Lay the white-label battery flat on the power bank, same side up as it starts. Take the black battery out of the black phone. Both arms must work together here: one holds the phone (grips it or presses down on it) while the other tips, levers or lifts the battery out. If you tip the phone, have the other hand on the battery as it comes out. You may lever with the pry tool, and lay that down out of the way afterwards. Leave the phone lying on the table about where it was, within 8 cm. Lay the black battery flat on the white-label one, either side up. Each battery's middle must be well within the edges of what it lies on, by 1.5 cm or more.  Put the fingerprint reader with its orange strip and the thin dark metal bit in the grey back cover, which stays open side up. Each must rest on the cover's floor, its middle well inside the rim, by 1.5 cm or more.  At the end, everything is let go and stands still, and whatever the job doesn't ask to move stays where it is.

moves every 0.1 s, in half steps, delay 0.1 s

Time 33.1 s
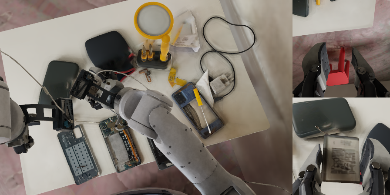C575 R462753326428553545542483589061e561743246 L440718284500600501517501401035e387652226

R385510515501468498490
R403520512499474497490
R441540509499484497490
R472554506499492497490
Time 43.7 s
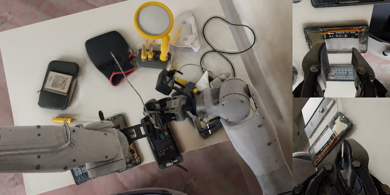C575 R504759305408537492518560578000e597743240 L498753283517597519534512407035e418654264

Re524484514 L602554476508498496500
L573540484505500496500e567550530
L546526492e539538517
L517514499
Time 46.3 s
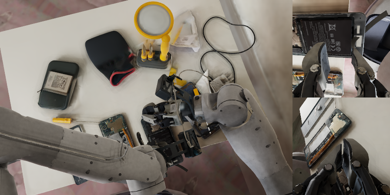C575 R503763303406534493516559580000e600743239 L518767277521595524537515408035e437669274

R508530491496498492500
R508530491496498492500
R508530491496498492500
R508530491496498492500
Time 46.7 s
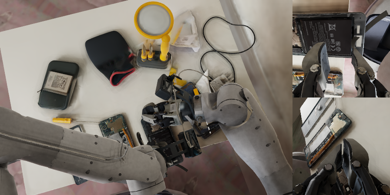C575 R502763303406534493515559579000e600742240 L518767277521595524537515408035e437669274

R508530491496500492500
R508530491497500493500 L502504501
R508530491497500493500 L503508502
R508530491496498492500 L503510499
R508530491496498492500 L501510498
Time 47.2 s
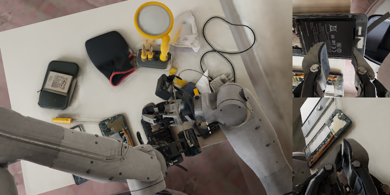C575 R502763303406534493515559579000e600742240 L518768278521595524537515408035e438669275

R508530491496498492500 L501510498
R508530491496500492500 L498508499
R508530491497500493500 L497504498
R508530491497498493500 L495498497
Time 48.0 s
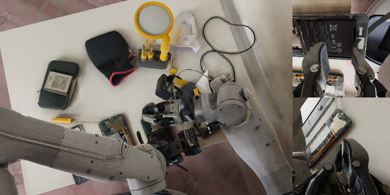C575 R502763303406534492515559579000e600742240 L518768278521595524537515408035e438669275

R508530491496498492500 L499506502
R508530491497498493500 L499506502
R508530491497498493500 L497504501
R508530491496500492500 L496502502
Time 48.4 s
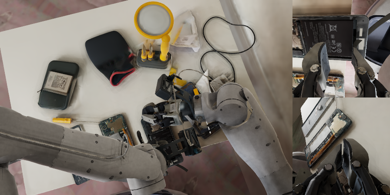C575 R502763303406534492515559579000e600742240 L519768278521595524537515408035e438669275

R508530491496500492500 L496502502
R508530491496500492500 L496500502
R508530491498500492500 L496500502
R508530491498500492500 L496498502
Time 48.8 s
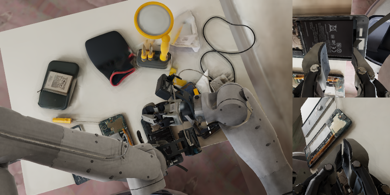C575 R502763303406534492515559579000e600742240 L519768278521595524537515408035e438669275

R508530491496500492500 L500500500
R508530491496498492500
R508530491496498492500
R508530491496498492500
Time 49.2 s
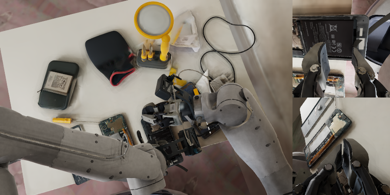C575 R502763303406534493515559580000e600742240 L518768278521595524537515408036e438669275

R508530491496500492500
R508530491496500492500
R508530491496500492500
R508530491497498493500
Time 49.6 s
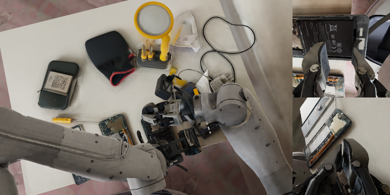C575 R502763303406535493515559579000e600742240 L518768278521595524537515408036e438669275

R508528491497498493500
R508530491496500492500
R508530491496500492500
R508530491496500492500
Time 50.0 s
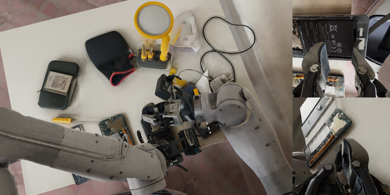C575 R502763303406534493515559579000e600742240 L518768278521595524537515408036e438669275

R508530491497498493500 L500496500
R508530491497498493500 L500492500
R510530492496500492500 L501492496
R510530492496500492500 L501494491
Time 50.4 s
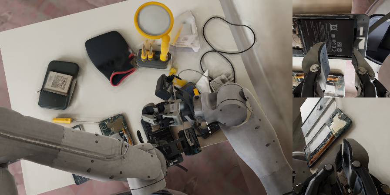C575 R502763303406534492515559580000e600742240 L518768278520595524537515408036e438669275

R508530491496500492500 L501498491
R508530491496500492500 L502498494
R508530491496500492500
R508530491497498493500
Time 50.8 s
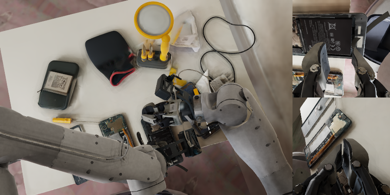C575 R502763303406534493515559579000e600742240 L518767277520595524537515408036e438669275

R508530491497498493500
R510530492496500492500
R510530492496500492500
R510530492496500492500
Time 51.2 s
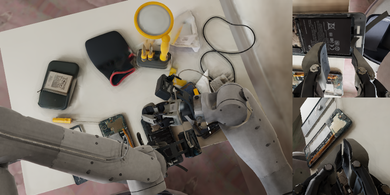C575 R502763303406534492515559580000e600742240 L518767277521595524537515408036e438669275

R508530491496500492500
R508530491496500492500
R510530492496498492500 L502502501
R510530492497498493500 L502508501
R508530491497498493500 L502510501
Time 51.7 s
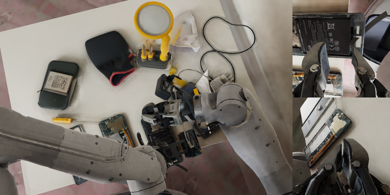C575 R502763303406534492515559579000e600742240 L518767277521595524537515408036e438669275

R508530491496500492500 L500512500
R508530491496500492500 L497512501
R508530491496500492500 L497508501
R508530491496500492500 L495506497
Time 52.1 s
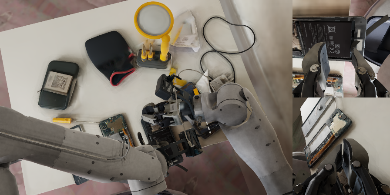C575 R502763303406534492515559579000e600742240 L519768278521595525537515409036e438670275

R508530491497500493500 L498504496
R508530491497500493500 L497508498
R508530491496498492500 L497508498
R508530491496498492500 L497510498
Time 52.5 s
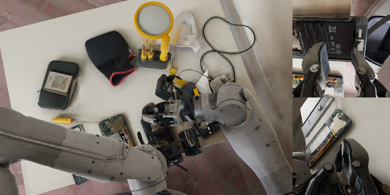C575 R502763303406534493515559579000e600742240 L519769278521595525537515409036e438670275

R508530491496498492500 L497508498
R508530491497500493500 L497508498
R508530491497500493500 L497506498
R508530491496500492500 L496504499
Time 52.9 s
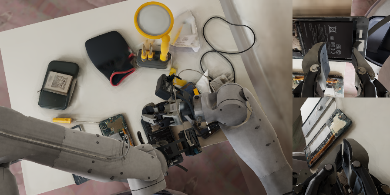C575 R502763303406534493515559579000e600742240 L519769278521595525537515409036e438670275

R508530491497498491500 L496504499
R508530491497498491500 L494504501
R508530491496498492500 L494504501
R510530492497500493500 L494504501
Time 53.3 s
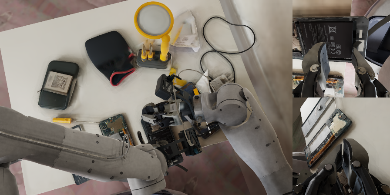C575 R502763303406534492515559579000e600742240 L519769278521595524537515408036e438670275

R510530492497500493500 L493504503
R508530491497500493500 L493504503
R508530491496498492500 L493504503
R508530491496498492500 L493502503
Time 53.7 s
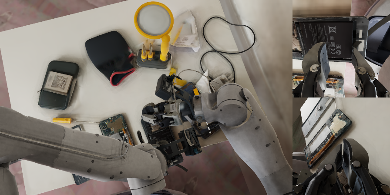C575 R502763303406534493515559579000e600742240 L519769278522595524537515408036e438670275

R510530492496498492500 L494502501
R508530491497500491500 L500500500
R508530491498500492500
R508530491497498493500
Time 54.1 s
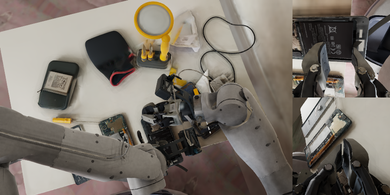C575 R502763303406534493515559579000e600742240 L519769278521595524537515408036e438670275

R510530492497498493500
R510530492496500492500
R508530491496500492500
R508530491496500492500
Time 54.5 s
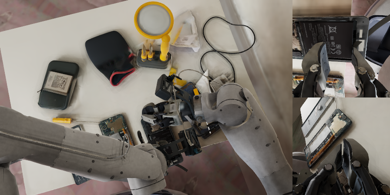C575 R502763303406534493515559579000e600742240 L519769278521595524537515408036e438670275

R510530492496498492500
R510530492496498492500
R508530491496498492500
R508530491497500493500
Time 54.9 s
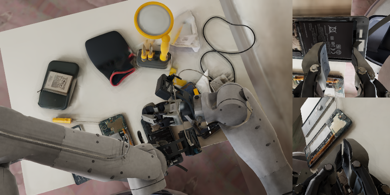C575 R502763303406534492515559579000e600742240 L519769278521595524537515408036e438670275

R508530491497500493500
R508530491496500492500 L498500503
R508530491497498491500 L493500507
R508530491497498491500 L493496507
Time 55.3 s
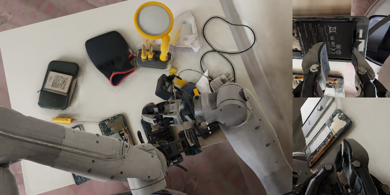C575 R502763303406534493515559579000e600742240 L519769278521595524537515408036e438670275

R508530491497498493500 L494492508
R508530491497500493500 L497486508
R508530491496500492500 L499480509
R508530491496500492500 L501476510501502498500
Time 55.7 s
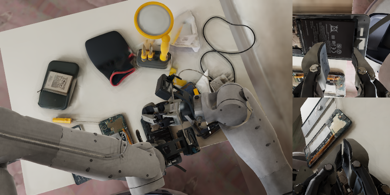C575 R502763303406534493515559579000e600742240 L517768278520595523537514408037e437669274

R509530489496498492500 L501474510
R509530489496498492500 L498474511503510499500
R509530489496498492500 L494476508503518499500
R508530491496498492500 L489482505503524499500
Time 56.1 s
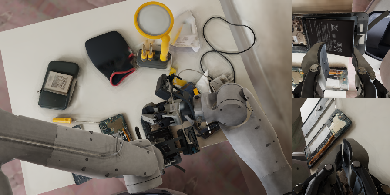C575 R502763303406534493515559579000e600742240 L517764279522595521531514406037e435665274

R508530491496498492500 L484492502501530498500
R508530491497500493500 L483498501501532498500
R508530491497500493500 L481502499503532499500
R508530491497498493500 L484508494500530500500e478502493
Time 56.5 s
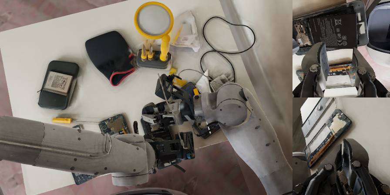C575 R502763303406534493515559579000e600742240 L514763279526595517510515402037e431662272

R508530491497498491500 L486514493500524500500e482508495
R508530491497500491500 L492518490500512500500
R508530491496500492500 L498518484
R508530491497498493500 L502512482
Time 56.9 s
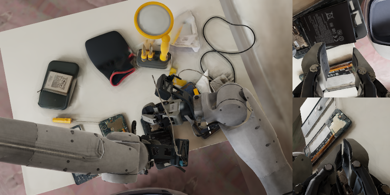C575 R502763303406535493515559579000e600742240 L511765278528595514497515401037e428662271

R508530491496498492500 L504506479
R510530492496500492500 L504500486
R510530492496500492500 L506500492
R508530491496500492500 L504500498
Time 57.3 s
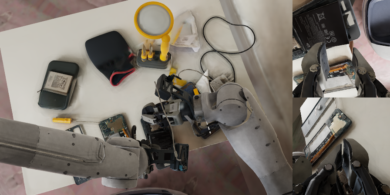C575 R502763303406534492515559580000e600742240 L511767275528595514497515401037e428663271

R508530491496500492500 L504500498
R508530491497500493500 L504498498
R508530491497498493500 L504498498
R508530491496498492500 L504498498
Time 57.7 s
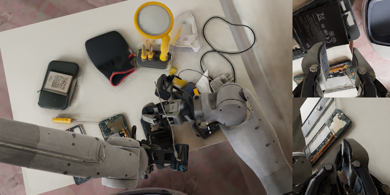C575 R502763303406534493515559580000e600742240 L511767275528595514497515401037e428663271

R510530492496500492500
R510530492496500492500
R508530491496500492500
R508530491496500492500
R508530491497500493500
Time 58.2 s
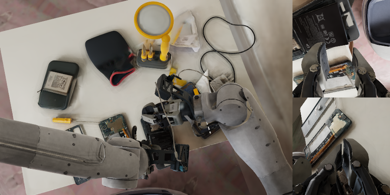C575 R502763303406534493515559579000e600742240 L511767275528595513496515401037e428663271

R508530491497498493500 L503486499497510501500
R508530491496498492500 L503472499496520502500
R510530492496500492500 L505476511497538505500
R510530492496500492500 L505488511496554507500
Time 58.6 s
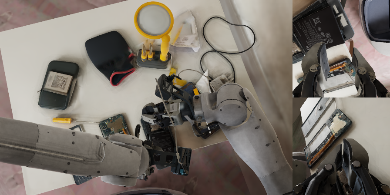C575 R502763303406534492515559579000e600742240 L512764274528596507483512402037e429661271

R508530491496500492500 L507496514496560509500
R508530491496500492500 L507500514496560509500
R510530492497498493500 L511502517497560508537e531514511
R510530492497498493500 L512502518497560508537e533520512
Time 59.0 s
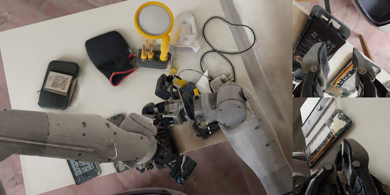C575 R502763303406534492515559579000e600742240 L514763275522597492442506419042e435658273

R510530492496500492500 L519500515497560505526
R510530492496500492500 L519500518499560504508
R508530491496500492500 L521502519498558503500
R508530491496500492500 L523502515496556502500e577472503
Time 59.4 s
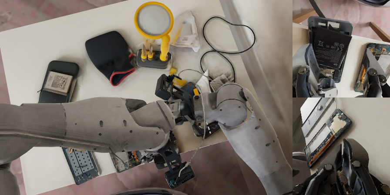C575 R502763303406534492515559579000e600742240 L517763277512598482411502454073e443662275

R510530492496500492500 L511502517499542504500
R508530491496498492500 L499502519504530505500
R508530491497498493500 L499502512502514504500e529480495
R510530492497500493500 L501502506e519482496
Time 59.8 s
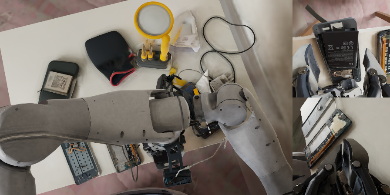C575 R502763303406534492515559579000e600742240 L520763279505598479402501481073e453659275

R510530492496500492500 L496502507
R508530491496500492500 L495500504
R508530491497500491500 L498500503
R508530491497500491500 L498500503
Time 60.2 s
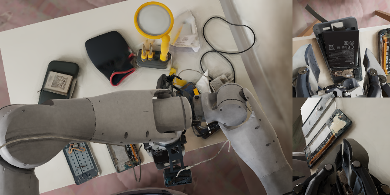C575 R502763303406534493515559579000e600742240 L520763280504598479402500482073e455657275

R508530491497498493500
R510530492497498493500
R510530492496500492500
R510530492496500492500
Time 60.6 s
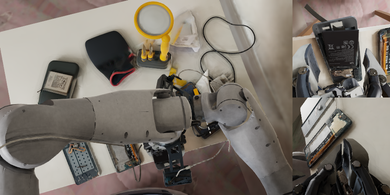C575 R502763303406534493515559580000e600742240 L520764280504598479402500482073e455657274

R510530492496500492500
R510530492496498492500 L497512498
R510530492496498492500 L493524496
R508530491496500492500 L493530493
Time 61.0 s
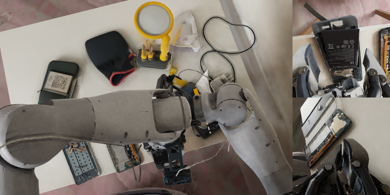C575 R502763303406534492515559579000e600742240 L519765280504598480402500481073e456657274

R508530491496500492500 L497528493e529486495
R508530491497500493500 L499518497498500499472e539470492
R508530491497498493500 L493506503502502501472
R508530491497498493500 L495500504502500501481
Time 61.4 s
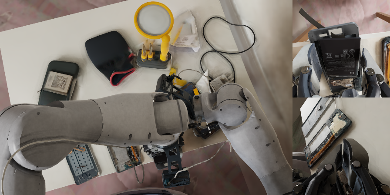C575 R502763303406534493515559579000e600742240 L519769279505598479402501481061e460656274

R510530492496500492500 L497500501501500503487e524480492
R510530492496500492500 L498482499501500503487e526462486
R508530491496500492500 L498462499502502501487
R508530491496500492500 L503454495
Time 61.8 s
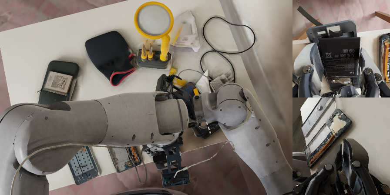C575 R502763303406534493515559579000e600742240 L519767279504598479402500481058e462651272

R508530491496498492500 L506456492
R508530491496498492500 L504474493e514468486
R510530492496498492500 L503490495e518478488
R508530491497500493500
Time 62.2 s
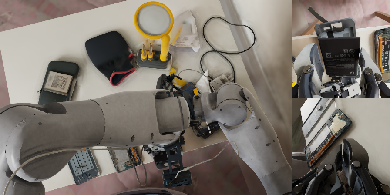C575 R502763303406534492515559579000e600742240 L519760279505598479402501481058e462645270

R508530491498500492500 L501502496
R508530491498500492500 L503500495
R510530492496498492500 L502500497
R510530492496498492500
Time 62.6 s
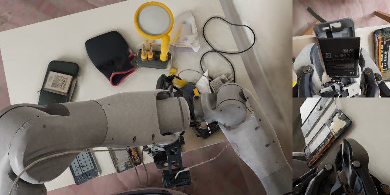C575 R502763303406534493515559580000e600742240 L519760278505598479402501481058e463644270

R510530492496500492500
R508530491496500492500
R508530491496500492500
R508530491497500493500
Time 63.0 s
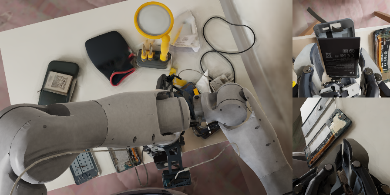C575 R502763303406534492515559579000e600742240 L519760278505598479402501481058e463644269

R506508494498498496500 L476494501502494501490
R502488497498498499500 L451488501502486501490
R505462503500500507540 L415478506502478501490
R504438512502500518540 L393472506502472501490e426444475
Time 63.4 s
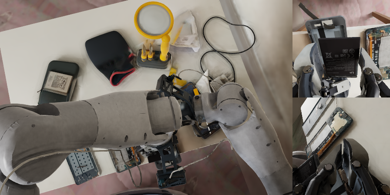C575 R503762302406534491515560579005e601742240 L513759279506598480403501475058e458641268

R509438516501500520540 L378472518502464501490e418446467
R509446516499500519521 L373474529502460501490
R508472510499502509509 L379480552500456500490
R506492506 L389488566501452498490
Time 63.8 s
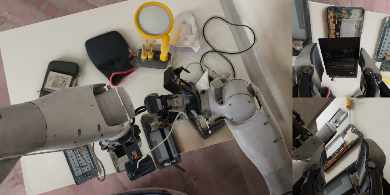C575 R503750304403521491507562579049e601741241 L490753283510598483413501451058e442633263

L398496586504448498490
L405500596504448498490
L412504600501448498490
L414506601501448498490
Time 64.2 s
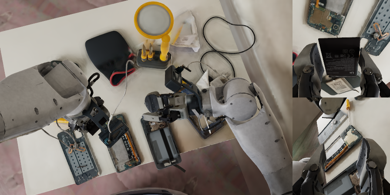C575 R504750305403521492507562578050e601741241 L470752300517598489435503424058e430634261

L415508602504448498490
L415508602504450498490
L426514586503458499490e501534520
L438522572502464501490e509534523
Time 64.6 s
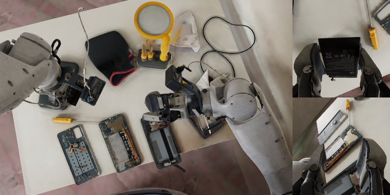C575 R504750305403521492507562578050e601741241 L455753320522598498466506406058e426641263

L461540541501480503490
L478554519501492503490
L494548501
L497534498
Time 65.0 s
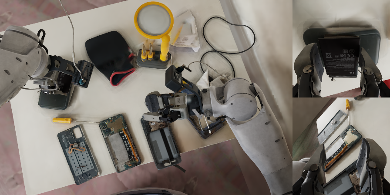C575 R504750305403521492507562578050e601741241 L448760328521598502478507403058e427648267

L498518499
L501508498
hold
hold
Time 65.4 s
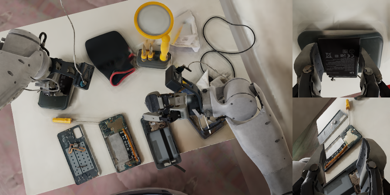C575 R504750305403521492507562578050e601741241 L448763328521598502478506403058e427650268

hold
L512502496
L523500494
L521500494
L509498497
hold
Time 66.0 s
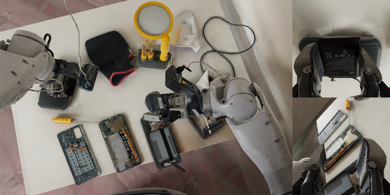C575 R504750305403521492507562578050e601741241 L451764327521598501478506403058e428650268

hold
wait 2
L489500505
L477500509
L479502506
